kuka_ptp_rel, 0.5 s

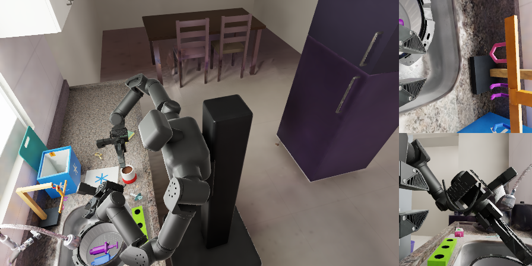R joints 62 -98 -31 -105 -119 47 63, 278 -179 188, -3 100 0, 1 0 -100, 31. L joints -38 19 -56 -109 90 39 80, 483 -29 61, 68 -11 -72, -15 -99 0, 39. Camera 96 690 1164, -19 -70 -69, -96 26 0

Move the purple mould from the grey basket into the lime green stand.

R: GRIP(32.1)
L: PTP_REL {A1 -1.23, A2 12.25, A3 -7.06, A4 8.47, A5 14.01, A6 -7.99, A7 -7.39}
L: GRIP(39.7)
